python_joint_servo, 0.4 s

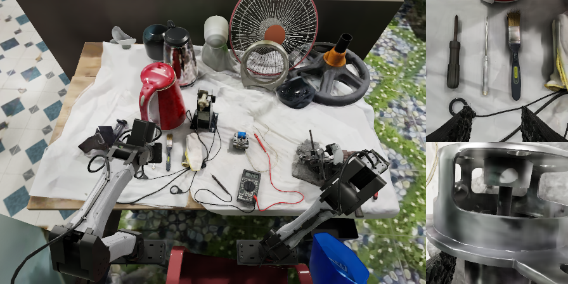R joints -53 126 89 -64 -43 -73, 315 -454 32, 46 52 -72, 37 -85 -38, 63. L joints -13 73 61 -50 -7 -12, 308 180 161, 49 1 -87, 0 -100 -1, 40. Camera -101 -21 968, 49 -2 -87, 0 -100 2
right.servo_j([-0.925, 2.194, 1.547, -1.115, -0.754, -1.281])
right.gripper.move(0.063)
left.servo_j([-0.229, 1.276, 1.072, -0.865, -0.120, -0.207])
left.gripper.move(0.040)

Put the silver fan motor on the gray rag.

right.servo_j([-1.086, 2.075, 1.734, -1.397, -0.738, -1.489])
left.gripper.move(0.041)
